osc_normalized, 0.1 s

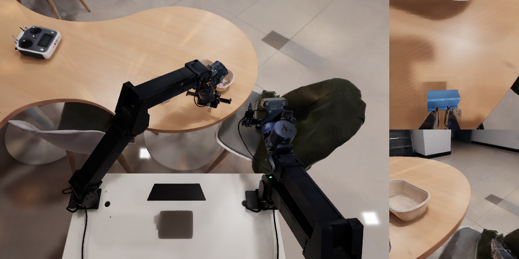R 291 -290 155, 99 4 -15, 4 -100 0, 87. L 369 -118 37, 19 -22 -96, -35 -93 14, 9. Camera -186 -33 826, 49 -2 -87, 0 -100 3

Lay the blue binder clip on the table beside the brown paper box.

[0.000, 0.000, 0.000, 0.000, 0.000, 0.000, -1.00, -0.002, -0.004, -0.020, 0.000, 0.000, 0.000, 0.96]
